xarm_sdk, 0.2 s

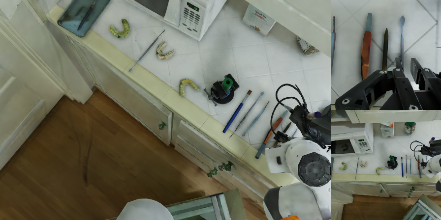R 178 -503 38, 26 -28 -92, -74 -67 0, 19. Camera 109 -94 1107, 23 -5 -97, -23 -97 0
arm.set_servo_cartesian([178.2, -502.6, 37.8, -179.8, -22.5, -47.7])
arm.set_gripper_position(188)

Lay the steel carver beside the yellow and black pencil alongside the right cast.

arm.set_servo_cartesian([183.7, -509.2, 31.6, -179.7, -22.4, -47.9])
arm.set_gripper_position(180)
